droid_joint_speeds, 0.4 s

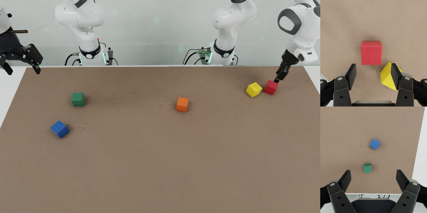R joints -6 -3 0 -93 1 91 -5, 542 -456 366, 2 2 -100, -1 -100 -2, 87. L joints 18 -27 6 -153 0 128 -33, 336 580 108, 0 -4 -100, 86 -51 2, 62. Camera 1065 -45 893, -58 4 -81, 4 100 2

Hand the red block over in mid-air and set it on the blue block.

[0.00, 0.00, 0.00, 0.00, 0.00, 0.00, 0.00, 0.00, 0.01, 0.03, -0.02, -0.05, 0.04, 0.09, -0.02, 0.00]
